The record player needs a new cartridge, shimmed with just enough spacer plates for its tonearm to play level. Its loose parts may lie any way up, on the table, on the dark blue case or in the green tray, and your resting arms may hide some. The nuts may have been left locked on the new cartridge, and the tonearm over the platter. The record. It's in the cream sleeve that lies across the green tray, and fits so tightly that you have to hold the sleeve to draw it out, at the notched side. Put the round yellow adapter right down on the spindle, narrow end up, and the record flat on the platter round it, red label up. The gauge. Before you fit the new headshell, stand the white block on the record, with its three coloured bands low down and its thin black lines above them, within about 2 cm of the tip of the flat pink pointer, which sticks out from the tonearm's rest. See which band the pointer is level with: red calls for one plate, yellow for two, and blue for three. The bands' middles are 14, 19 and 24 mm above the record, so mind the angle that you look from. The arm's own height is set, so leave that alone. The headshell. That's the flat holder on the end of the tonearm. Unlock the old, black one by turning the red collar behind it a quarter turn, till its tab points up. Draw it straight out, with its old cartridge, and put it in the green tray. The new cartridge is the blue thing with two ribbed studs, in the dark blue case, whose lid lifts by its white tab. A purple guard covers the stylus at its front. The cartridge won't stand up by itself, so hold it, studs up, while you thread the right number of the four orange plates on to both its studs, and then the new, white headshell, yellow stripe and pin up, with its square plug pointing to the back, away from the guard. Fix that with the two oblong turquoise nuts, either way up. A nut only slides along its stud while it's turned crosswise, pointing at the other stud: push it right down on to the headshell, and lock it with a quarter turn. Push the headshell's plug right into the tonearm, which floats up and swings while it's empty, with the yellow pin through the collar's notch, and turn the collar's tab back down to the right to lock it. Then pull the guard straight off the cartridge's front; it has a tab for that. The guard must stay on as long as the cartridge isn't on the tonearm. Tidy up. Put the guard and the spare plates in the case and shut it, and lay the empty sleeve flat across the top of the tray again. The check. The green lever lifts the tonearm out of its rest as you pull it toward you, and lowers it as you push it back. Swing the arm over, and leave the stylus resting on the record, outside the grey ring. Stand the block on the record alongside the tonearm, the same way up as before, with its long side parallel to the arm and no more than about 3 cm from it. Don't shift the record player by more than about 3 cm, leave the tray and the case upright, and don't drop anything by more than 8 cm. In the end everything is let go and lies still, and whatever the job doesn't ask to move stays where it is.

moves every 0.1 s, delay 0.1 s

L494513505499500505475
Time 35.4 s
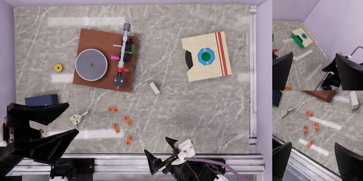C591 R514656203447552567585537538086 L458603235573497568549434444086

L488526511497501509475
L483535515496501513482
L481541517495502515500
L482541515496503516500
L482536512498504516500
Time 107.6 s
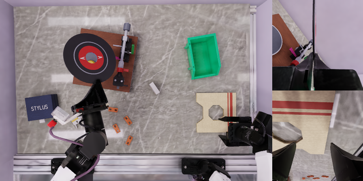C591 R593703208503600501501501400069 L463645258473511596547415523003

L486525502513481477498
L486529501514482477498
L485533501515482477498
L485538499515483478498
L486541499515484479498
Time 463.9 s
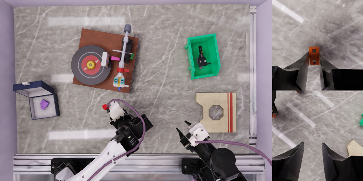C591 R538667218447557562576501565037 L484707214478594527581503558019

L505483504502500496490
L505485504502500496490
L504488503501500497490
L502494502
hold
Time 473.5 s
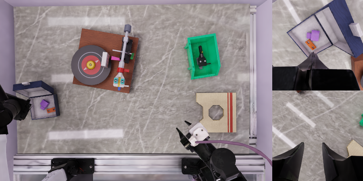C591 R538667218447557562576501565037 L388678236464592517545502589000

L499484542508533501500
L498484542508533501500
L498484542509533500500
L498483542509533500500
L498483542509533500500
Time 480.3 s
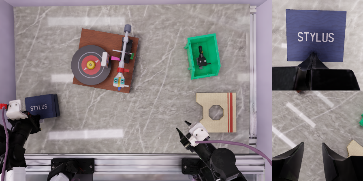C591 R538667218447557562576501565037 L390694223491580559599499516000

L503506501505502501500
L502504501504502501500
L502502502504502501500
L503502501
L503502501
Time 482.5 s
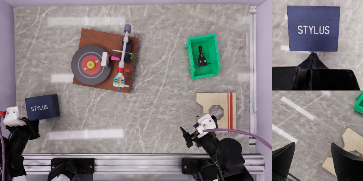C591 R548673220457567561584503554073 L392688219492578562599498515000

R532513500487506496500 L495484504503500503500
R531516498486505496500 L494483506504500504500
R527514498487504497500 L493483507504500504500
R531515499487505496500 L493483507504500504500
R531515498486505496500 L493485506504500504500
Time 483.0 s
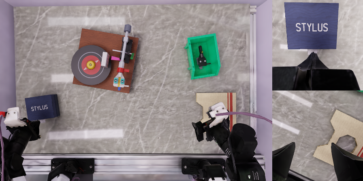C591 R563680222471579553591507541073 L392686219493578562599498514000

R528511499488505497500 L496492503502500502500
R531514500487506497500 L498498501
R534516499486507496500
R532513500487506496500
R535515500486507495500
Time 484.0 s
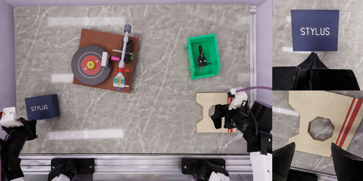C591 R587693225488594532598507517073 L391684219491577563599500514000

R533514497486508495500
R530512495487507496500
R528510496487507496500
R525509496488506497500
R515505493490504498500
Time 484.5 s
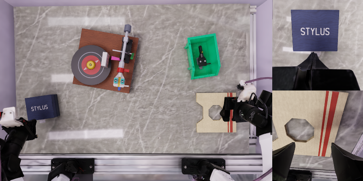C591 R600698227496598520600503506073 L391684220491577563599500514000

R510506492492502499500
R507506491493502499500
R506508492493502500500
R507508493494502500500
R506508495495502500500
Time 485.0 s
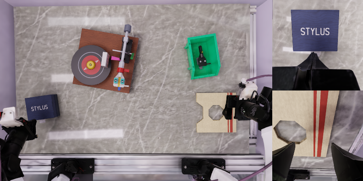C591 R603702226499599514600501503073 L391684220491577563599500514000

R507506497496502500500
R507507498496502499500
R506505498496502500500
R505503498497501500500
R503500498
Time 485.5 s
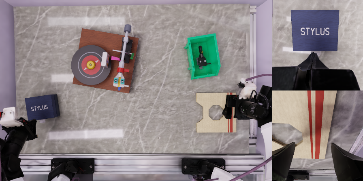C591 R605705226499599510600501501073 L391684219491577563599500514000

R503498498
R502498498
R502498497
R501499497
R499500495
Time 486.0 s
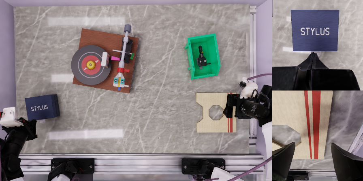C591 R606704227500599511600500500073 L391684219491577563599500514000

R498501495
R498500495
R499500497
hold
hold
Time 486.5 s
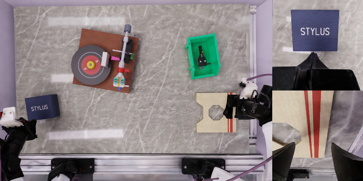C591 R606705226499600509600501500073 L391684219491577563599500514000

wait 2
R501505501
R501509501501500499500
R501510501
R501512501
R500514500
R499516498
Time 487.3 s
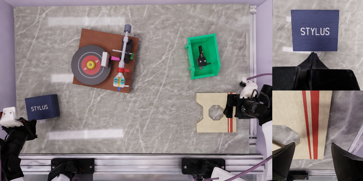C591 R606705227500600510600500500073 L391684219491577563599500514000

R498515497
R498515496
R498515497
R498513497
R498511497
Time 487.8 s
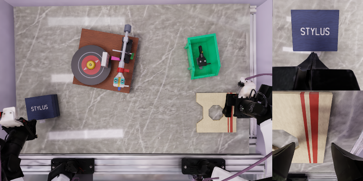C591 R606709227500600509600500500073 L391684219491577563599500514000

R498509497
R498508496
R498508496
R498506496
R499503498
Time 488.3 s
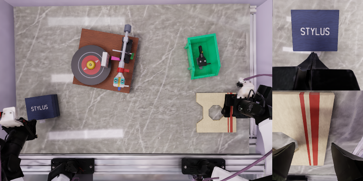C591 R606710226500600509600500500073 L391684219491577563599500514000

hold
R500500500500500500460
R500500500500500500460
R500500500500500500460
R499499500500500500460
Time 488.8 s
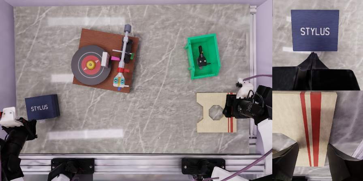C591 R606711226500600509600500500056 L391684219491577563599500514000

R499499500500500500460
R499500500500500500460
R499491500
R499482499
R499473499
R500465500
R501467503
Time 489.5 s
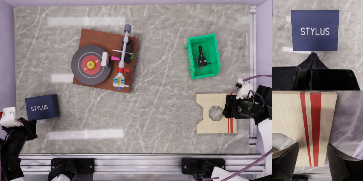C591 R606710225499600507600501500056 L391684219491577563599500514000

R501473504503500499490
R500481503
R500486502
R501486503
R501486505
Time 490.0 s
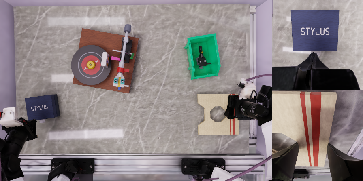C591 R606706225499600507600501500056 L391684219491577563599500514000

R501487505503500499490
R501490504
R500495502
hold
hold
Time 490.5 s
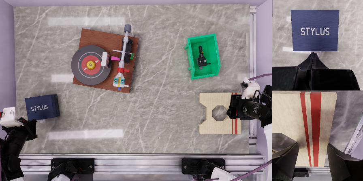C591 R606702226500600510600500500056 L391684219491577563599500514000

hold
hold
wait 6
R498482503500503500490
R495463506500506500490
R489453514500513500490
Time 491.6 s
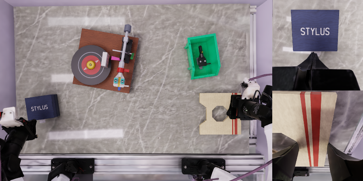C591 R606700226500600509600500499056 L391684219491577563599500514000

R482452520501519500490
R475464518499524502490
R474474516497528503490
R476485516495530503490
R477492518495531503490
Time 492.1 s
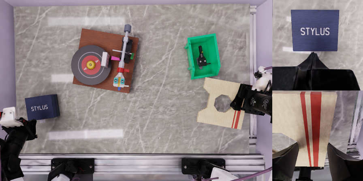C591 R600683237503599514597500475056 L391684219491577563599500514000

R477496519495531503490
R478496521496531502490
R479497523497531501490
R480499524498531501490
R479502523497531501490
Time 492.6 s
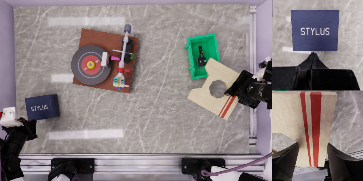C591 R593680246505599511585502448056 L391684219491577563599500514000

R480503523497532501490
R480503524497532500490
R481504524498531500490
R481503524498531500490
R481504524498531500490
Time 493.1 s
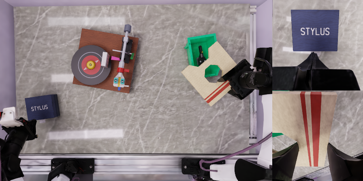C591 R584680258506599509560504420056 L391684219491577563599500514000

R482504525497531499490
R481506524497531499490
R482512522496529499490
R485516516496527499490
R489518512496523499490
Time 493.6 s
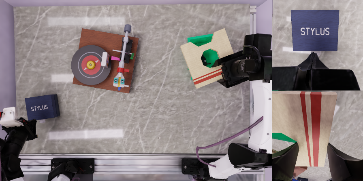C591 R577680268508599508534505406056 L391684219491577563599500514000

R494514507497516499490
R498514504497511498490
R500514502498507498490
R500516501498504498490
R500518501498502498490
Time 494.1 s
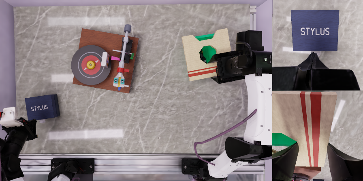C591 R575684271508600505518503402056 L391684219491577563599500514000

R500521499497502498490
R500520500498501497490
R500520500498501497490
R500519500498500497490
R500515500
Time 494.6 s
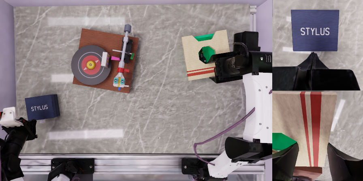C591 R575687271508600504516503401056 L391684219491577563599500514000

R501513499
R501511499
R501511498498500498490
R501511498498500498490
R501511498498500498490
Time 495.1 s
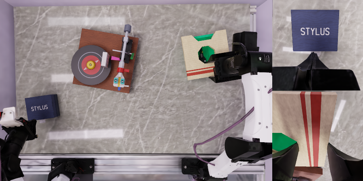C591 R575689271509600504516503401056 L391684219491577563599500514000

R501509498
R500506499
R500504499
R500504499
R500502499
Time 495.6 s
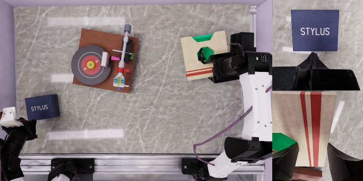C591 R575690271510599503516502401056 L391684219491577563599500514000

hold
hold
hold
hold
R500499500500500500514 L512498509499501500538
R500499500500500500514 L523496519499502500538
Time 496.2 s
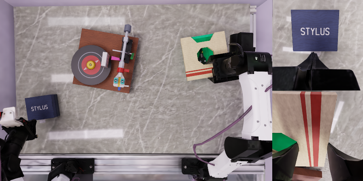C591 R575691271510599503516501401056 L391684220491577563599500514003

R500499500500500500513 L532494528498503500532
L523493523
R500497500 L519491524499498501500
R500494501 L519491525499497501500
R500492501 L527489532499500502500
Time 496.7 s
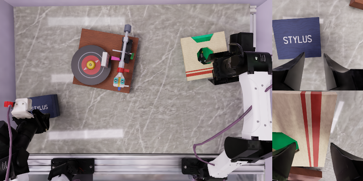C591 R575691271510599503516501401069 L403683228496579561600499507037

R500492501 L521492525
R500487500 L520492524500498501500
R499484498 L520491525500497501500
R499480498 L528489532500499502500
R499484497 L522491526
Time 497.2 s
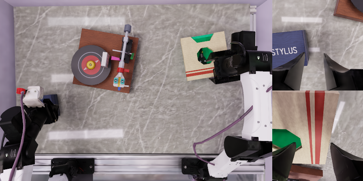C591 R575688272510599504516503401069 L413681236499581559600499503037

R496485495500495498500 L521493523499498501500
R493487494501491497500 L522492524499498501500
R491485494502487496500 L529490530499500501500
R493484495502488497500 L524493523
R494483495504486496500 L523495521498499502500
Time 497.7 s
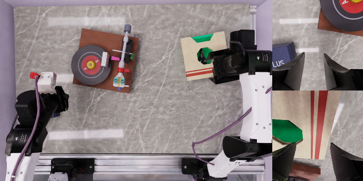C591 R572685272512599505523502403069 L426678248503582558600499497037

R495480495506485496500 L523494520498499502500
R494479495507483495500 L530492527498500502500
R494477497508486496500 L523494521
R494475500509485496500 L523495519498500502500
R494476500509484495500 L523495520497500502500
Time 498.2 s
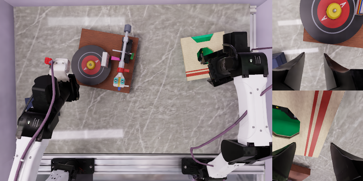C591 R569685270514599508536502407069 L435676256504583556600499495037

R493477499509482495500 L530493526497501502500
R494479499509485496500 L525495520
R494478500509485496500 L524497517497500502500
R495477501510484495500 L524496517496500502500
R494476501511483495500 L530493524497501502500
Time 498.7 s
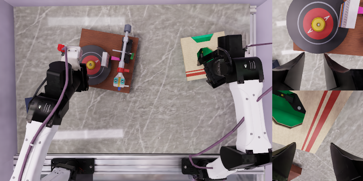C591 R566683269516598514551504414069 L445674265506584554600498492037

R495478501510486496500 L524497518498501502500
R494477502510485496500 L524500515496501503500
R494477503510484495500 L523499515495501503500
R493478502510482495500 L530494524497501503500
R494479501509486496500 L524498516497501503500
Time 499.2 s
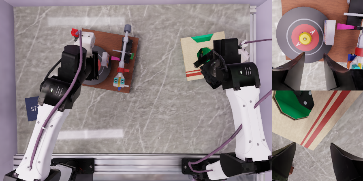C591 R563681269517596522565506424069 L456671276508585552599498488037

R492476501511483495500 L520509509495501503500
R490474502512480494500 L517516507495501503500
R487473501513475493500 L511513507497500503500
R484471502514472493500 L508510503498499503500
R485471503515471493500 L504505497498499503500
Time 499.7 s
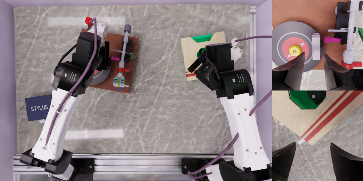C591 R558678267516594532582505443069 L464675282509587549599498485037

R486471504515472493500 L502499498
R487472505515473493500 L501498500
R488473506514476494500
R490476506513479494500 L501502499
R494478506511485496500
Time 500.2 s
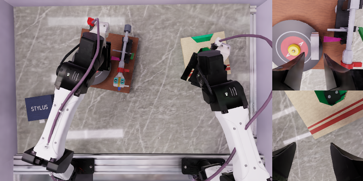C591 R553674266511590542594503467069 L465674281508587549599499485037

R494479505511486497500
R494478505511487497500
R492478504511485497500
R490476504511485498500
R493477504511488499500
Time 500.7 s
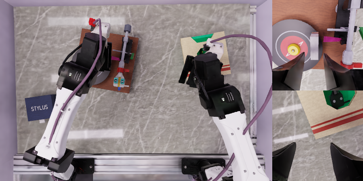C591 R550673266509588548598500482069 L465674281507587549599500486037

R495479504509491500500
R497481504508494501500
R496482505507496502500
R496482505507496502500
R496482505507497502500
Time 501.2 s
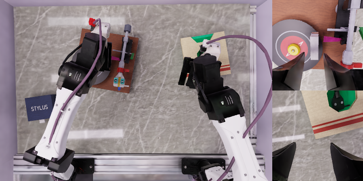C591 R550672266508586550599498489069 L465674281507587549599500486037

R496483504507497502500
R497487503506498502500
R497493502503499502500
R498501500
R499507500
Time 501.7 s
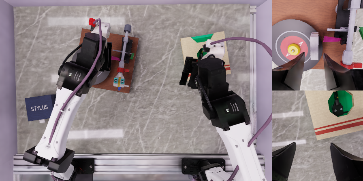C591 R549666267504582557600501491069 L465674281507587549599500486037

R500508499
R500507499
R500507500
R501507500
R501507500
R501506500
R501505499
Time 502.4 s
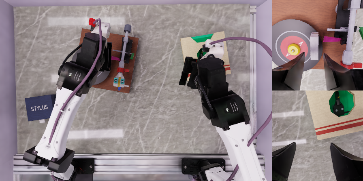C591 R549666267504582557600501491069 L465674281507587549599500486037

R501503499
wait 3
L500505500
L500511500
L500516500
L500520499
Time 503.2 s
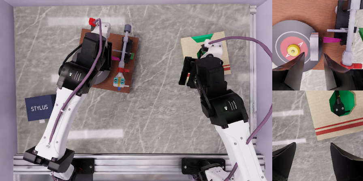C591 R549667267504583556600501491069 L465676282507587549599500486037

L500513499
L500508501
L500505501
L500507500
L500504498
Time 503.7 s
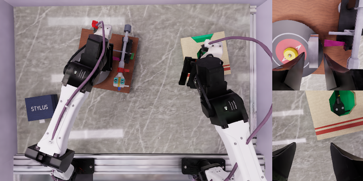C591 R549668267504583555600501491069 L465683282506588547599501486037

L500503499
L499502499
L499503498
L499500498
L500496498
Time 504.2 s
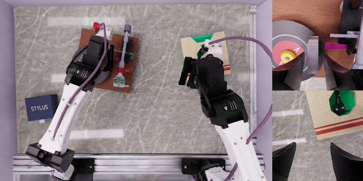C591 R549668267504583555600501491069 L465686282506588547599501486037

L500493498
L499493498
L499493497
L499493497
L499492497
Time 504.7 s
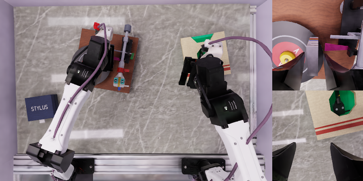C591 R549668267504583555600501491069 L465687282506588547599501486037

L499490499
L500491500
L500495500
hold
L500505499
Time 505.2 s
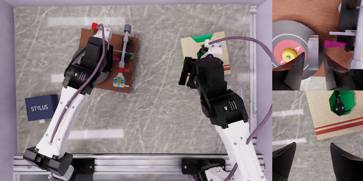C591 R549668267504583555600501491069 L465683282507586550599500486037

L500505499
L500505499
L500505500
L500504500
L500504500
L500504500
L500504500
L500504500
L500504500499500500463
L500504500499500500463
L500504500499500500475
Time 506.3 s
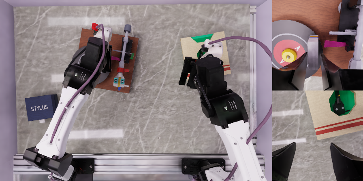C591 R549668267504583555600501491069 L465684281507587549599500486017

L500503500499500500484
L500503500499500500483
L500503500499500500483
L500499500
L500495500
L500492500
L500488499
L500488499
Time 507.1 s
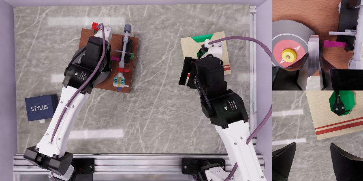C591 R549668267504583555600501491069 L465683281507587548599500486018

L500489499
L500489500
L500489502
L500489502
L500489502
